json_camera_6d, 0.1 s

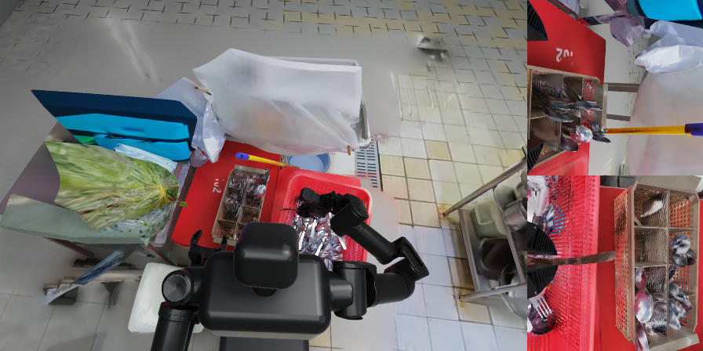R 164 159 1233, -50 28 82, 23 -87 44, 10. L -208 232 1176, 19 -68 71, 98 16 -11, 94. Camera 1386, 0 -50 -87
{"right": {"position": [0.164, 0.159, 1.233], "rotation": [-0.836, -0.410, -0.365, 0.235, -0.868, 0.437], "gripper": 0.010}, "left": {"position": [-0.208, 0.232, 1.176], "rotation": [0.040, -0.714, -0.699, 0.981, 0.162, -0.110], "gripper": 0.094}}

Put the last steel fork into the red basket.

{"right": {"position": [0.218, 0.161, 1.254], "rotation": [-0.771, -0.539, -0.339, 0.408, -0.827, 0.388], "gripper": 0.000}, "left": {"position": [-0.208, 0.232, 1.176], "rotation": [0.040, -0.714, -0.699, 0.981, 0.162, -0.110], "gripper": 0.094}}
